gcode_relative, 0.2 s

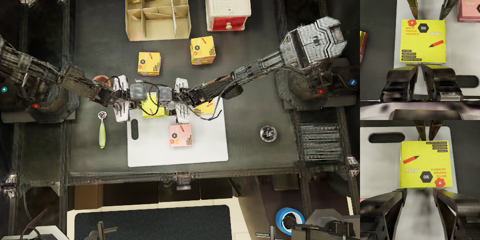R -67 48 39, 1 61 -79, 100 -1 1, 40. L -53 145 45, 2 -52 -86, -100 -4 0, 4. Camera -312 13 1002, 20 -1 -98, -5 -100 0

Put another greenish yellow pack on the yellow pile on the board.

T1 G91 G1 X-1.2 Y-6.0 Z-4.3 A-0.7 B-0.1 C0.3 S39.9
T2 G91 G1 X0.8 Y6.9 Z-5.2 A1.0 B-0.5 C-0.3 S3.2
